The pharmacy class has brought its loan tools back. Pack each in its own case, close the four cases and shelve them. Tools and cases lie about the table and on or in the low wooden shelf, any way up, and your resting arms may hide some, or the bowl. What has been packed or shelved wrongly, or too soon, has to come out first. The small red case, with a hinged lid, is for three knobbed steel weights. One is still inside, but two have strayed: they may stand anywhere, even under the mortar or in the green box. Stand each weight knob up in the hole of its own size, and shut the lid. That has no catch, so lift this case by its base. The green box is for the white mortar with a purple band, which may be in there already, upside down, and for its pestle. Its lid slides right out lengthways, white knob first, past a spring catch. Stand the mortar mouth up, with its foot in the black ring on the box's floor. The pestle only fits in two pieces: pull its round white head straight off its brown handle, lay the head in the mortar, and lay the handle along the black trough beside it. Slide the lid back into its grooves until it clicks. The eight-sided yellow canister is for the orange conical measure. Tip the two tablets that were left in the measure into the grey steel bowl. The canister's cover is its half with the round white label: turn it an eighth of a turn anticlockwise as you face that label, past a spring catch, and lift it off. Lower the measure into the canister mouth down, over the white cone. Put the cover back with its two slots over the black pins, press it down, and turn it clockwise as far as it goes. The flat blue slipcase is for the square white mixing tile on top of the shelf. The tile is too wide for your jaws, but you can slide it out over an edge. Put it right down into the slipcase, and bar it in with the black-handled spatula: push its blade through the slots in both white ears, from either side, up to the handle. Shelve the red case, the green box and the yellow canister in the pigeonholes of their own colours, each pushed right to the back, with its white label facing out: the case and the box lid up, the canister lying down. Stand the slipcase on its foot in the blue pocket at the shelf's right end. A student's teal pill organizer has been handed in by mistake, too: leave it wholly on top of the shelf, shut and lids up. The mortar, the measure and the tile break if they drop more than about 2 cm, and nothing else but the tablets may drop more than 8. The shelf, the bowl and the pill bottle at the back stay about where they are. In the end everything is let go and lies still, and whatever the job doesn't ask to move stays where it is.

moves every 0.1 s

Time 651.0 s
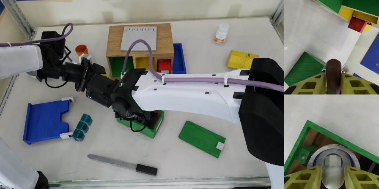C557 R487643328501591541600500499025 L467630349584554512545420540016

hold
hold
hold
hold
R501499501500500499514
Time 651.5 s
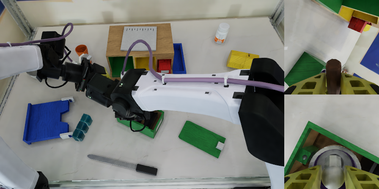C557 R487643329500591541600500499025 L467630349584554512545420540016

R501500501500500499508
R501500500500500499507
hold
hold
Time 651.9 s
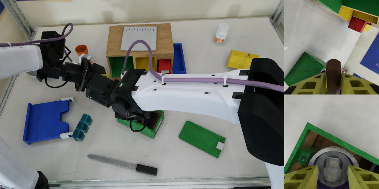C557 R487643329501591542600500499033 L467630349584554512545420540016

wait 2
R497485495500499500500
R495471490500497501500
R495466489
R501459489 L509499490500506506490
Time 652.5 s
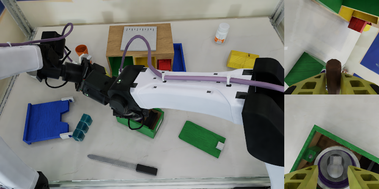C557 R486639329500591542600500500033 L467630349584554512545420540016

R508452488 L517498480500512511490
R524455492498500503500 L518500479501513514490
R537458494497500505500 L515504479500512516490
R546464496496500507500 L507506483500509517490
